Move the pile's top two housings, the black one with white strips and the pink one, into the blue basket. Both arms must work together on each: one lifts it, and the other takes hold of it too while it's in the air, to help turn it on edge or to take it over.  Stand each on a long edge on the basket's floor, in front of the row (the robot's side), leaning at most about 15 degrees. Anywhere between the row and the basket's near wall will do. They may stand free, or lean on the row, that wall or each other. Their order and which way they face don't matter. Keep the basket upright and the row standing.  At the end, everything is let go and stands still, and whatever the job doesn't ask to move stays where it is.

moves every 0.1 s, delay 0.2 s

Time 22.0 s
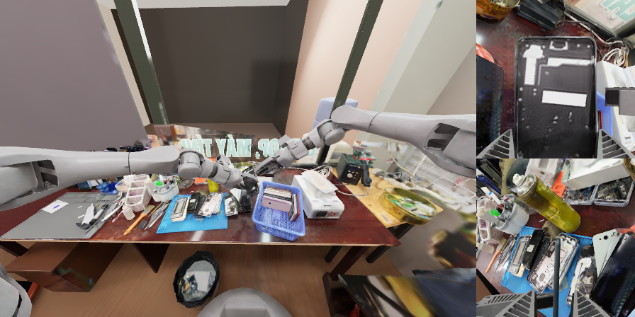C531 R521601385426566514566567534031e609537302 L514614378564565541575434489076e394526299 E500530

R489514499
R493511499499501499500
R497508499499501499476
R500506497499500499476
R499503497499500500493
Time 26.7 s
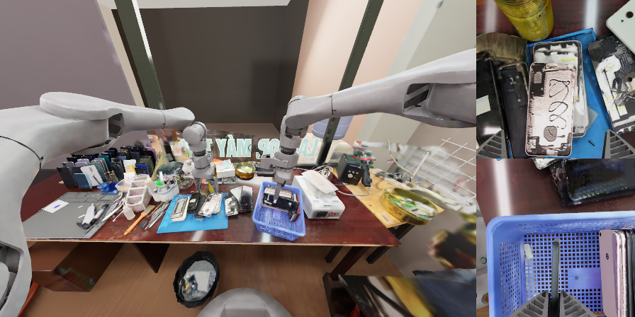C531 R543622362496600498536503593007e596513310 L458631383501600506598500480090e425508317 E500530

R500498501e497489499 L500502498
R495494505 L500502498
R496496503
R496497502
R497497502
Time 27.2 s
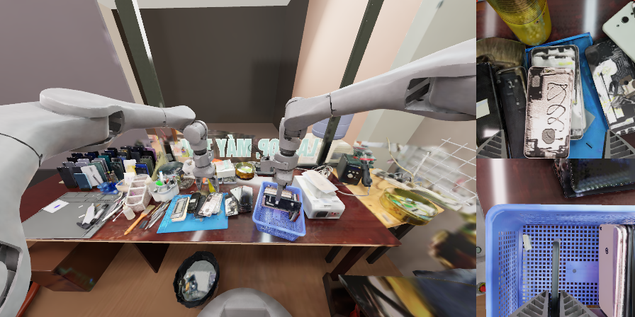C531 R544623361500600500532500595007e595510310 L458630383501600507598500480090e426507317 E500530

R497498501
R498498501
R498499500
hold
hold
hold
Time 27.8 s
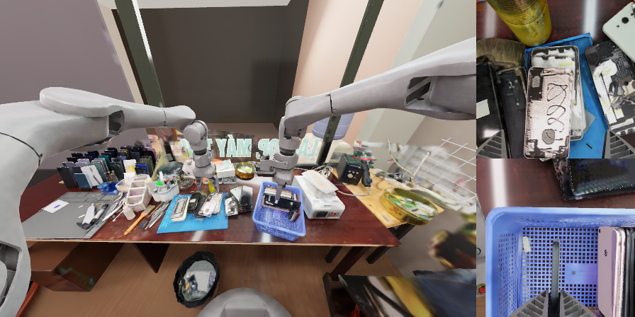C531 R544622361499600500532500595007e595510310 L458630383501600507598500480090e426507317 E500530

hold
R498513501 L499511498
R497525502499500499494 L497523497500501500500
R497541500 L493540494499502500494
R499551499 L493550493499503500494
R501548497 L494547492499502500494
R503541496 L496540492499501500500
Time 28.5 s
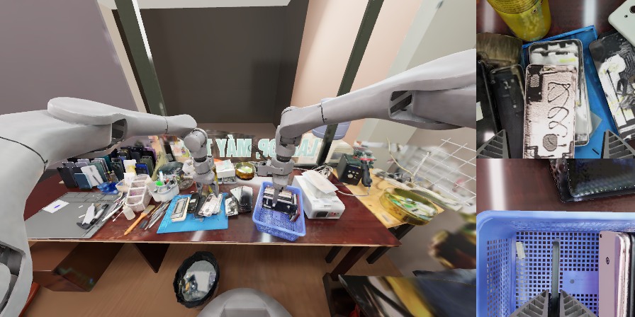C531 R542633363500600501532500595007e593516312 L457641382501600507597500478086e425512318 E500530

R503529497 L496527496
R503520497 L497519497500501500500
R503511499 L498509499
R504506499 L499503499
R504504499
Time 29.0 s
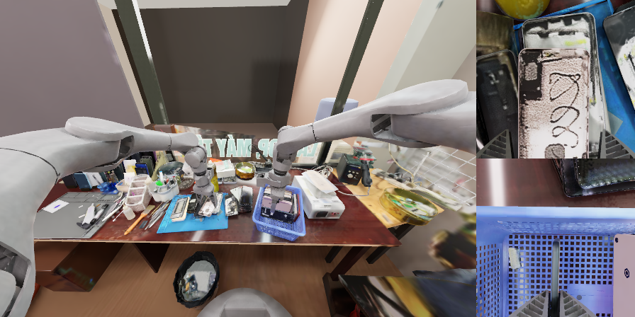C531 R541647362499600500532501595007e591525314 L455656380501600506597500475082e425520319 E500530

R504504499
R504503499
R504503499
R502502499
R501502499
hold
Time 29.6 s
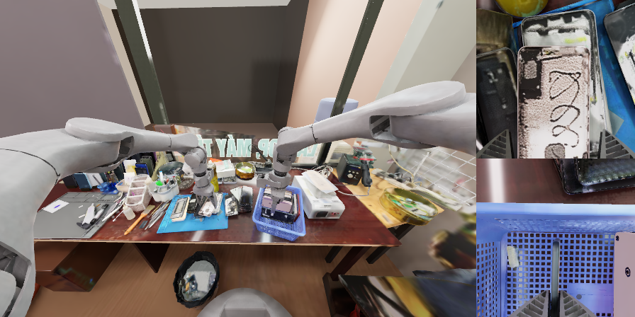C531 R542648362500600500532500595007e591525314 L455656380501600506597500475082e425521319 E500530

hold
R501501501
R501502501
R501503500
R501502500
R501502500
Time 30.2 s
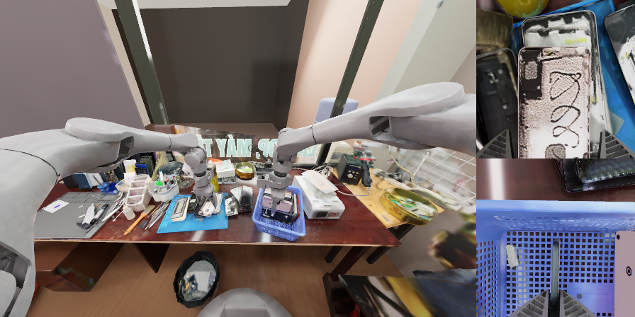C531 R542648362500600499532501595007e591526314 L455656380501600507597500475082e425521319 E500530

R500502501
R500503501
R500503500
R500503500
R500503500
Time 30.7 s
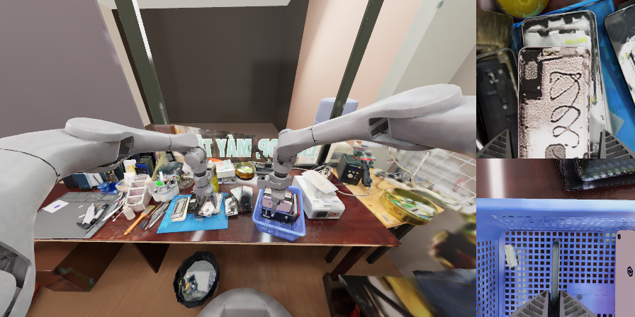C531 R543649362500600499532501595007e591527314 L455656380501600507597500475082e425521319 E500530

R500503500
R500500500
hold
R500499500
hold
L500501499
L500502499
L500503499500501501500
L500503500
L501503500
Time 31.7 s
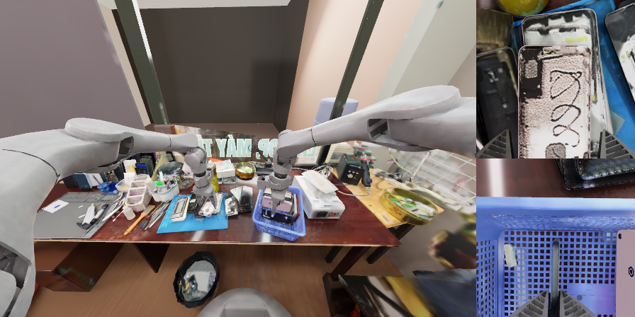C531 R543650362500600499532500595007e591527314 L455657380501600506597500475082e425521319 E500530

L500503500
L500503500
L500503501
L500503501
L501503500
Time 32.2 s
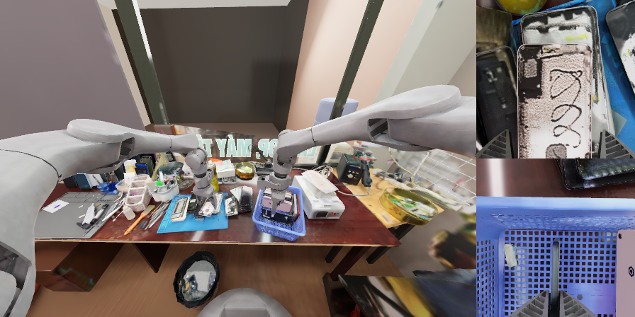C531 R543650362500600499532501595007e591527314 L455658380501600506597501474082e425522319 E500530

L501503500
L501504500
L501503500
L500503500
L500503501
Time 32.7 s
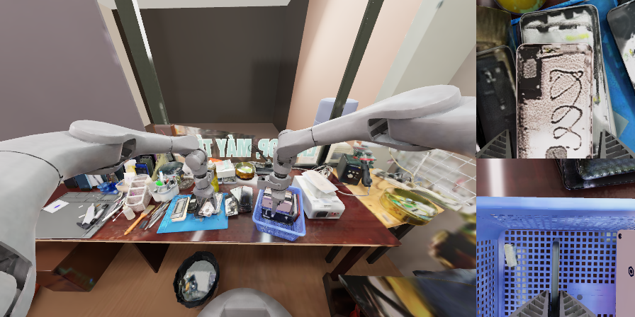C531 R543650362500600499532500595007e591527314 L455659380501600506597501474082e426522319 E500530

L500503501
L501502500
L500500500
hold
hold
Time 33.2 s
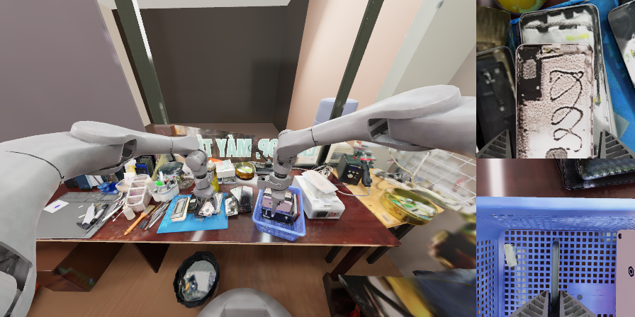C531 R543650362500600499532500595007e591527314 L455659380501600506597501474082e426523319 E500530

hold
R501500500500500500514 L500500500500500500482
R501500500500500500512 L499501500500500500482
R501500500500500500510 L499501499500500500492
L499501499500500500492
L499501500500500500492
hold
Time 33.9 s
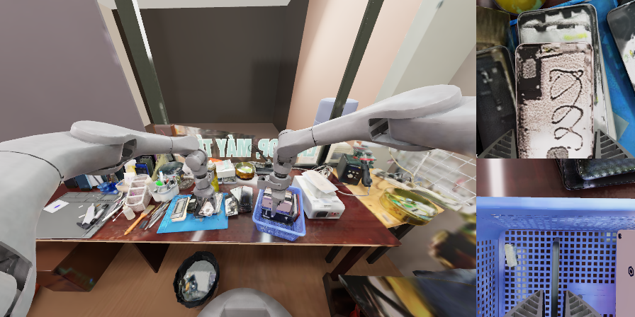C531 R543650362500600499532501595017e592526314 L455659380501600507597501474072e426522319 E500530

R501494500 L499497500
R500487500 L499493499
R501475500 L499481498
R501466500 L500472497
R499455501 L500458497
R498448502 L500448496
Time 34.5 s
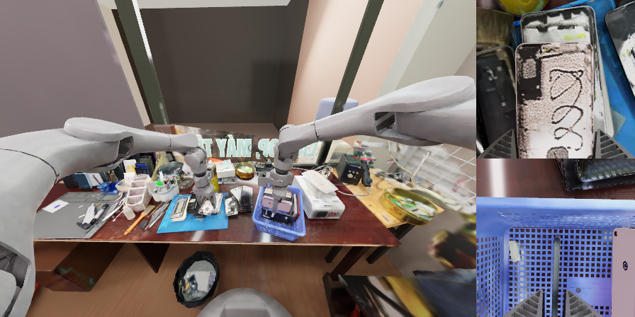C531 R544643362500600499531501595017e592522313 L454655379501600507597501474072e424519318 E500530

R493449507499506506500 L512447498502498495490
R489453512497512511500 L525451499504497490490
R488465515497515513505 L538462502507495485490e465491478
R487474516496516514505 L547471504508494481490e463502477
R488482514495516515505 L549482500507493480490
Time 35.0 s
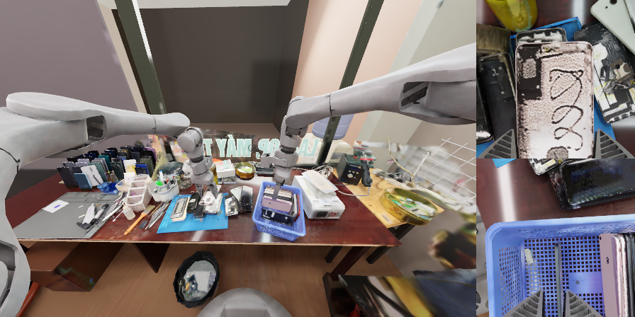C531 R541621364490599496541507591018e595512310 L462632377510599510597493477072e415508312 E500530

R487486513495516515500 L551484500507493480490
R486489512495517515500 L552484501508493480490
R486490513495517515500 L551484501508493480490
R489492513495516515505 L551484500507493479490
R489491513494516515505 L551484501507493479490e484527488
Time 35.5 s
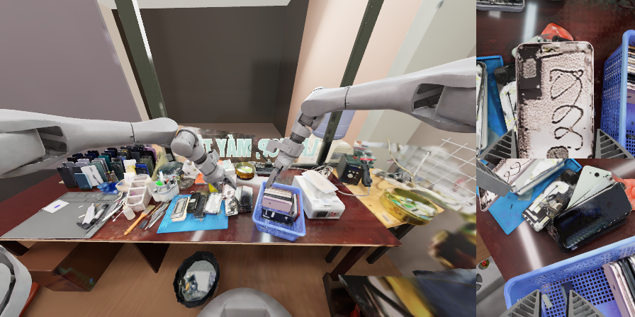C531 R533611372463593496560527575024e600516308 L489622378541587525591462485072e400512303 E500530

R489491513494516515505e510512495 L543487501506494483490e489527492
R489491513495516514500e511511493 L535495496504495486490
R490492515495517514500 L525496498503496490490
R489491515495517515500 L517495499502497493490
R492493512496514512500 L509495501501499497490
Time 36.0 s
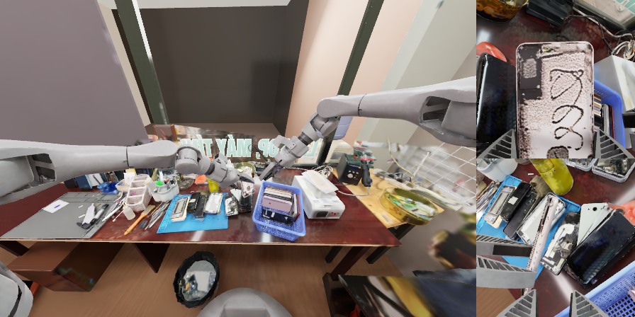C531 R527605379439579503568550553030e605522306 L511616378562568539577437488072e394523299 E500530

R493494510497511510500 L503497501
R493495506497508508500 L501497501
R496498504498505505500 L501497501
R498499502499502502500 L501498501
R498499500
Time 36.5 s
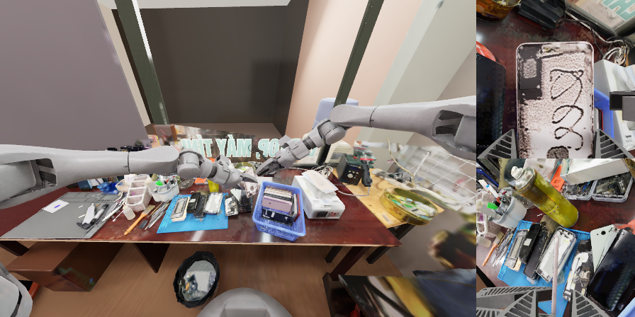C531 R523602384427568512567565536030e610528302 L514615378564565541575434488072e394524299 E500530

R498499500
R498499500
R498499499
R498499499
R498500499
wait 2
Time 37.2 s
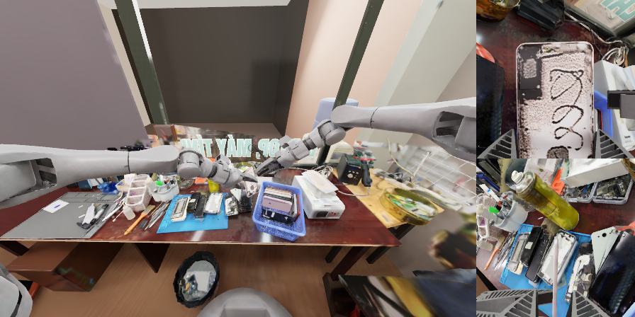C531 R523601384427567513566566535030e610529302 L514614378564565541574434488072e394524299 E500530

hold
R497502501500500501500
R494505501499500502500
R489509503498500502500
R486511504498500502500
R486510503498500502494
R489509502499500502494
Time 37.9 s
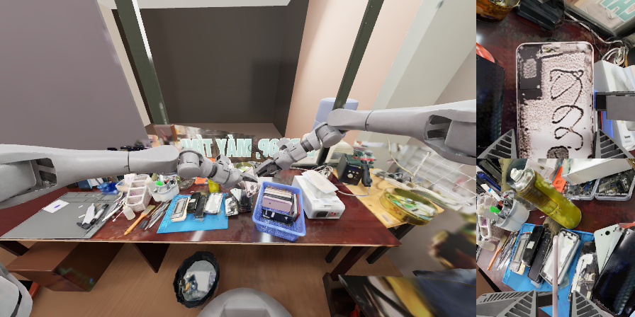C531 R520604385425566511565568533030e608530303 L514614378564565541574434488072e394524299 E500530

R492506502499500502495
R495503502
R497501502500500501478
R498500501500500500478
R499499501500500500493
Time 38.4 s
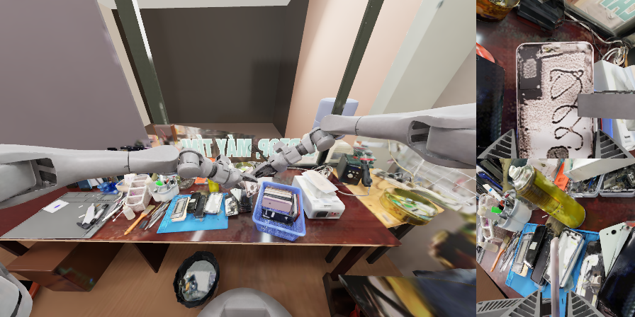C531 R516608386424564510563571531015e605533305 L514614378564565541574434488072e394524299 E500530

R499499500501500500493
R499498500501500501494
R499498501
R499498501
R499498500
